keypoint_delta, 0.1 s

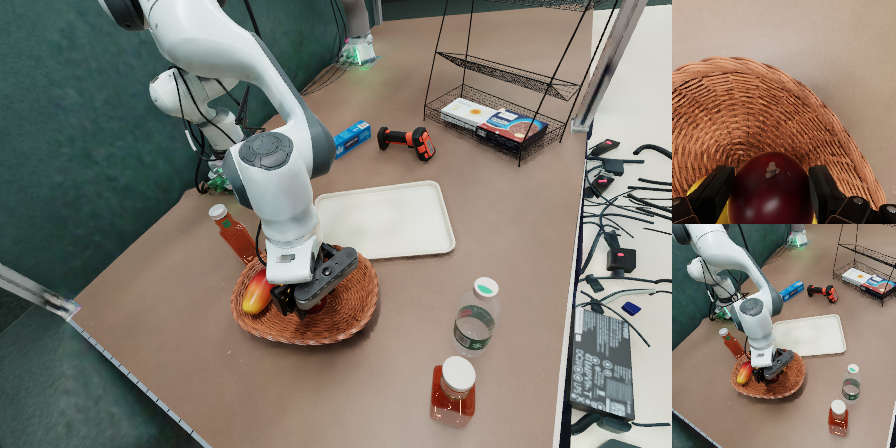R -160 544 288, -8 99 -8, -70 -11 -71, 64. Camera 635, -16 73 67, 98 21 0

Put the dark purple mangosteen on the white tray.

R511434517471495471527504529
